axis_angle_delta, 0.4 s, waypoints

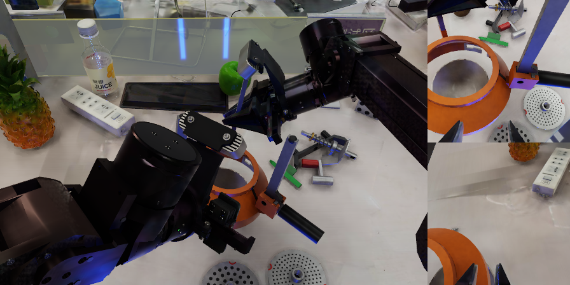R 484 -60 177, 5 87 -49, 98 -14 -16, 14. L 317 -30 206, 59 -46 -66, -60 -80 3, 32. Camera 71 -26 604, 65 -1 -76, -1 -100 0

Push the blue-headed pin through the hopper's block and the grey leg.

right position: 0.3 3.4 0.3; rotation: -0.08 -1.00 -0.04 3.3; gripper: 0.0
left position: -0.2 4.0 -3.2; rotation: 0.01 -0.14 0.99 14.7; gripper: 3.3
